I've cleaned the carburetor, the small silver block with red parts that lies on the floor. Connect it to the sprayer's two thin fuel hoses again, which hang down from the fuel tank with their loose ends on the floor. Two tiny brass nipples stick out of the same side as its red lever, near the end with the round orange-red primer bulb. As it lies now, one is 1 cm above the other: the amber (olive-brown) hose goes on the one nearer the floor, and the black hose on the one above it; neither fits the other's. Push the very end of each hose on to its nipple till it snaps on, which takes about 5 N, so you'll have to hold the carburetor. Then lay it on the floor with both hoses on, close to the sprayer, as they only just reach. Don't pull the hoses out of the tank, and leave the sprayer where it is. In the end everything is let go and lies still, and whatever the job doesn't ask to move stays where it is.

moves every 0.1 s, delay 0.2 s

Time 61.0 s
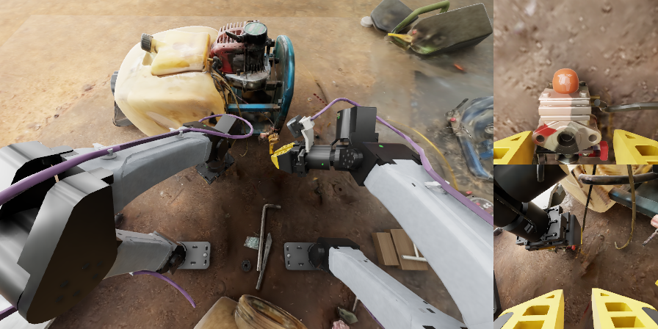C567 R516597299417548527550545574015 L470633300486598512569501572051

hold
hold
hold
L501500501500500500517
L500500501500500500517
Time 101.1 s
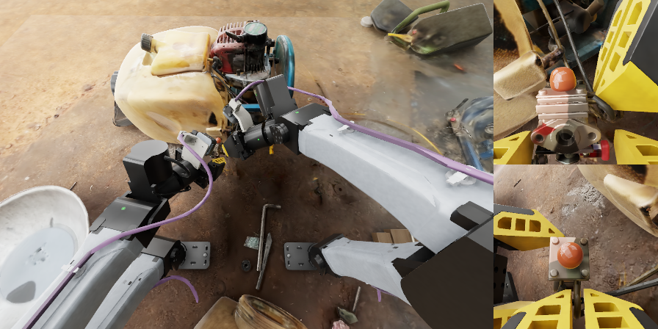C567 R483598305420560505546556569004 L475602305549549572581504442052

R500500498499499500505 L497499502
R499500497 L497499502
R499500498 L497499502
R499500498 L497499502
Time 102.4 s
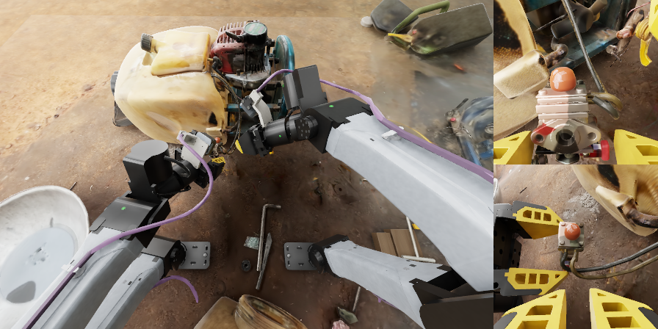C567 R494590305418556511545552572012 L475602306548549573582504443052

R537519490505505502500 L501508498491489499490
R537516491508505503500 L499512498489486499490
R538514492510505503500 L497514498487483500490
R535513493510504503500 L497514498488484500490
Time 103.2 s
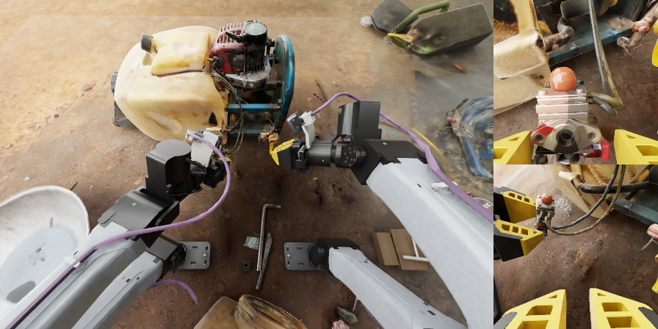C567 R516594301418549529552544573012 L476605305536558573590498457052

R502510497 L492519495483474500490
R503511497 L491520495483474501490
R503509499 L491520494483474502490
R503505500 L491521492483474502490
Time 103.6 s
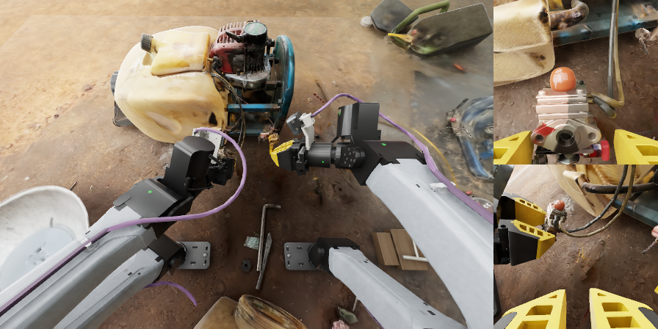C567 R516595300417548527550543575012 L478609304522570568597491478052

R502503501 L490521491483474502490
R501502501 L489522490482474503490
R500502501 L488523489482474504490
L488524487482475504490
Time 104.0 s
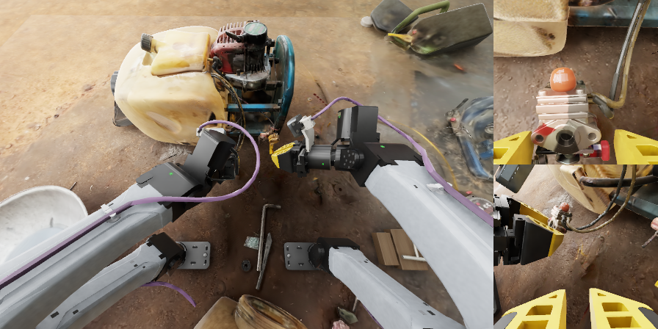C567 R516596299417548528550544574012 L479613304509579560599488501052

L487526486481476505490
L486528485481476505490
L486532486480476506490
L484534485481477506490
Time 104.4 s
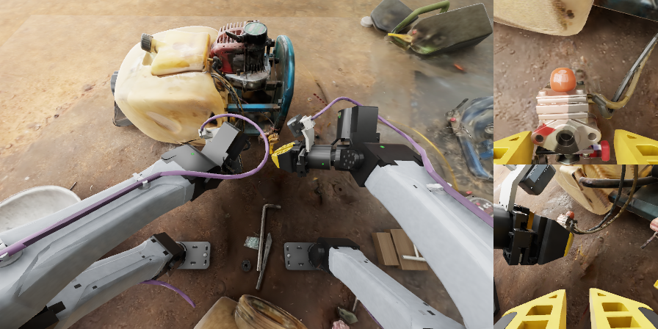C567 R516596300417548528550544575012 L480618304499587548596488524052

L484529484484483506490
L484526482485486505490
L484523482486489505490
L484523484487490505490
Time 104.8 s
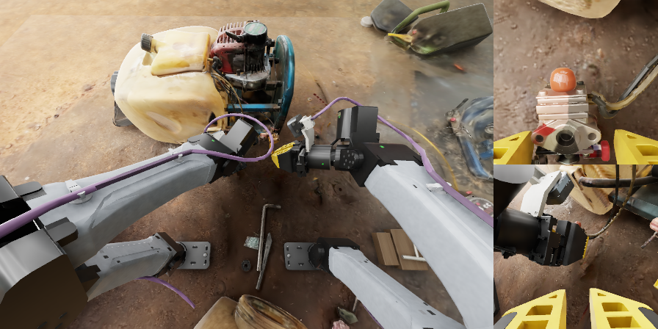C567 R516596300417548528550544574012 L480625304491592537590492542052

L484522483487491506490
L484520483488492506490
L484516483489494506490
L484516483490496505490
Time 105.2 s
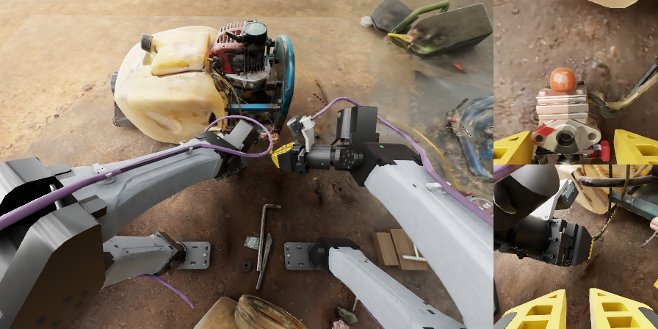C567 R516596300417548528550544574012 L480629304489594532587493549052

L484517483490497505490
L484520482490497506490
L484519482490498506490
L484517481491498506490
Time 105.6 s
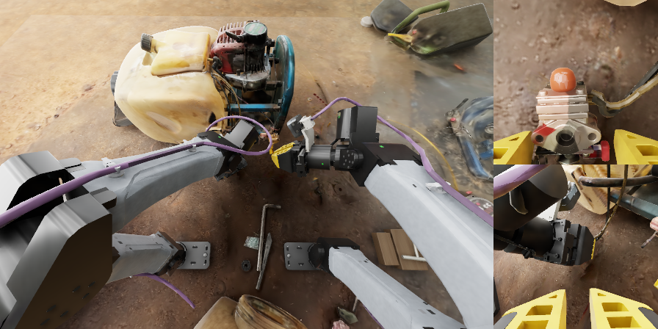C567 R516596300417548528550544574012 L480631304489595531585493552052

L484515481491498506490
L483515481491498506490
L483515481491498506490
L483515481491498507490
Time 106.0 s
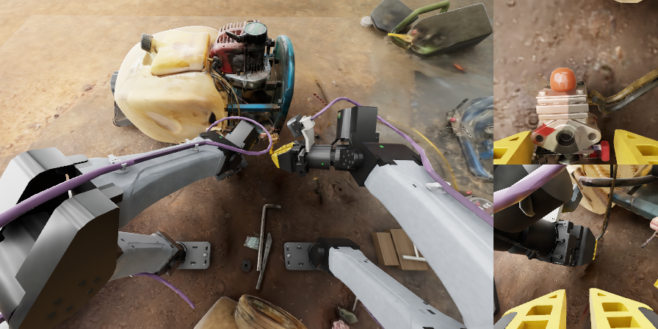C567 R516596300417548528550544574012 L480632305489595530585493552052

L484514481492498506490
L487510484493499505490
L490505488495499504490
L493502492496500503490
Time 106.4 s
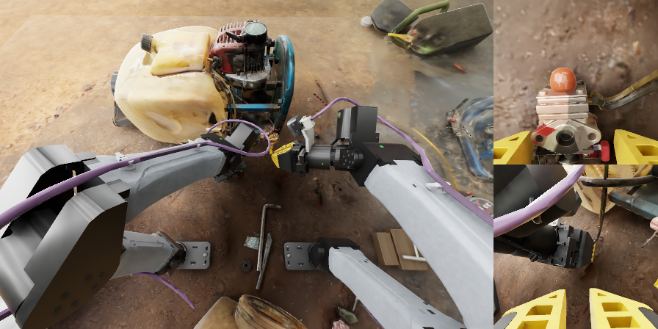C567 R516596300417548528550544574012 L478634303487595527585497553052

L493502492496500503490
L493502492496500503490
L493502492496500503490
L493502492496500503490
L493502492496500503490
L495502494497500502490
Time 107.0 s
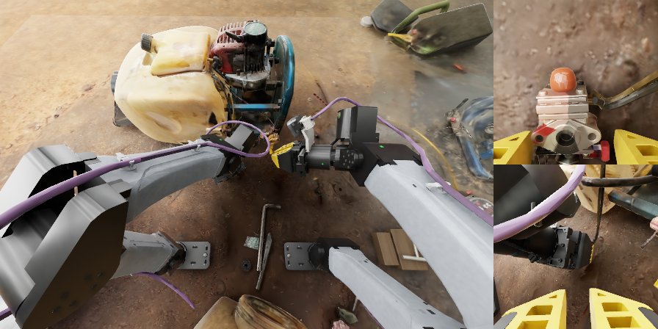C567 R516596300417548528550544574012 L478635302486596526585498553052

L498502496
L499502498
L500502498
L500502498
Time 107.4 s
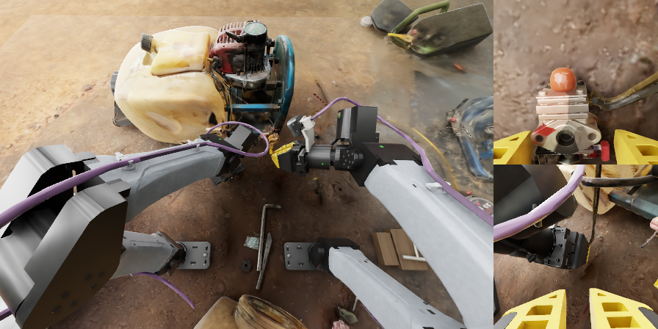C567 R516596300417548528550544574012 L476635300484596523584501554052

L500501498
L500501498
L500501499
L500501499
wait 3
L500501499500500501516
L500501499500500501516
L500501500500500500512
L506497507503500498500
L508496509504500497500
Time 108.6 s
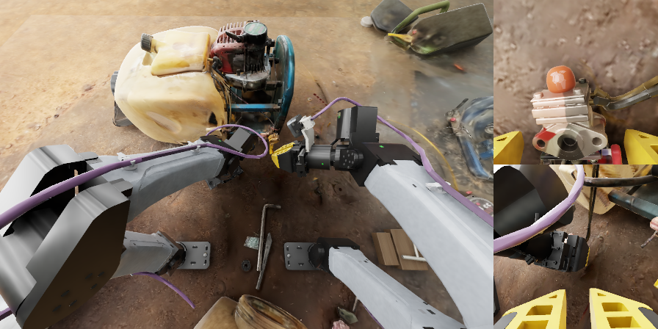C567 R516596300417548528550544574012 L474636298481596520584505554066

L508496509504500497500
L507496509504500497500
L506496509504500497500
L509475503504500497500
L512454497504500497500
L502439486503500497500
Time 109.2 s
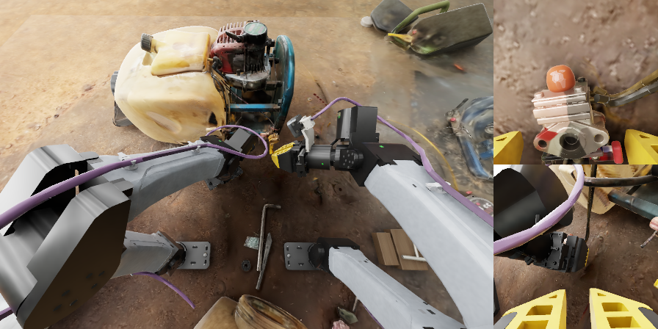C567 R516596300417548528550544574012 L474636298481596520584505554067

L489433476503500498500
L468442464
L456452458
L465470468
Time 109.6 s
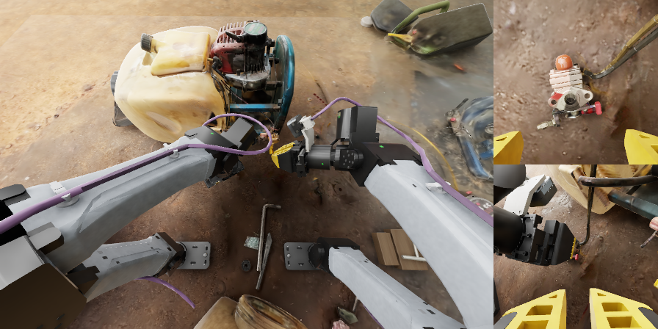C567 R517596300417548528550544574012 L476623297485596524585500553067

L476486478497500503500
L487500485496501503500
L492502491497502502500
L494501493
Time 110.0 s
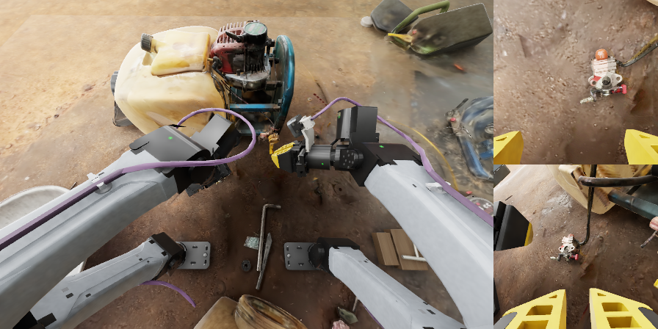C567 R517596300417548528550544574012 L468610288485596525584499555067

L496500495
L496499496
L498498498
L499498499
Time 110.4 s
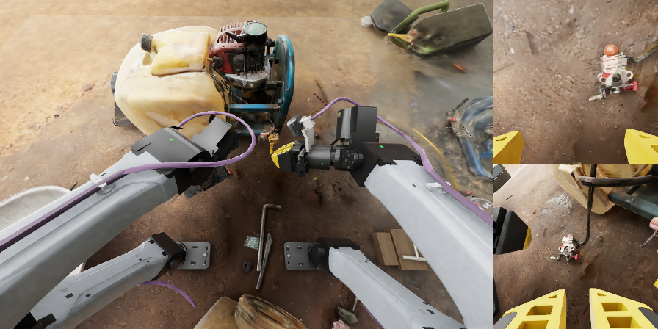C567 R517596300417548528550544574012 L466611286483596523584502554067

hold
hold
hold
hold
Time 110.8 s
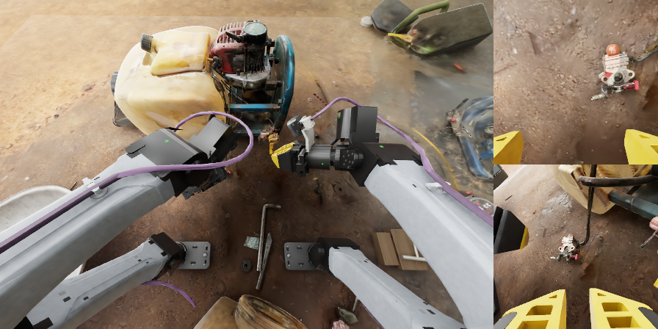C567 R517596300417548528550544574012 L466611286484596523585501553067

hold
hold
hold
hold
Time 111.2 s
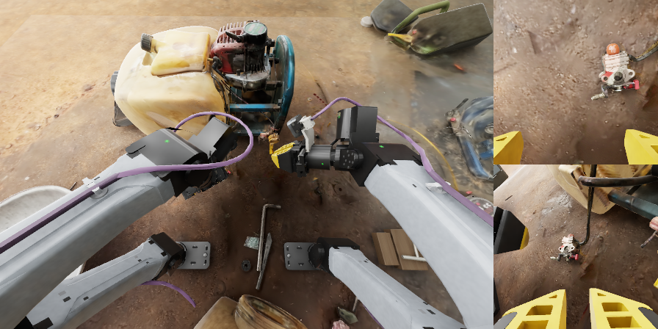C567 R517596300417548528550544574012 L466611286484596523585501553067

hold
hold
hold
hold
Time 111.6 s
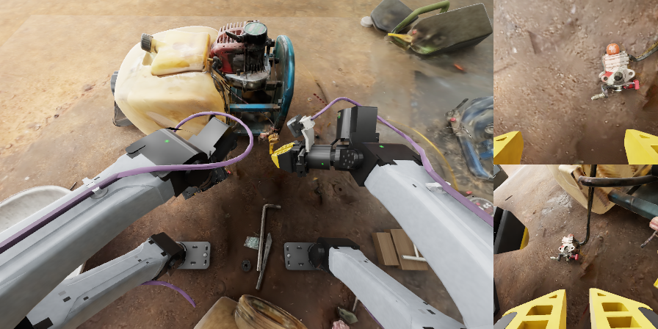C567 R517596300417548528550544574012 L466611286484596523585501553067

hold
hold
hold
hold
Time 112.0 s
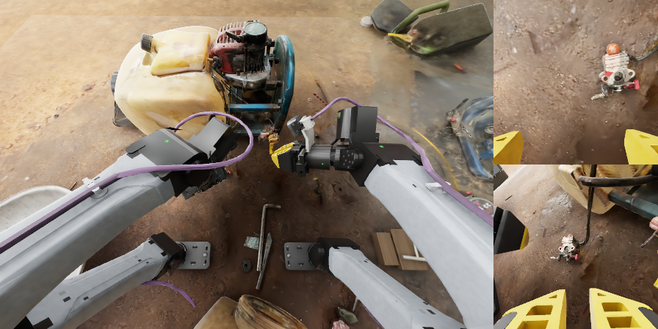C567 R517596300417548528550544574012 L466611286484596523585501553067

done
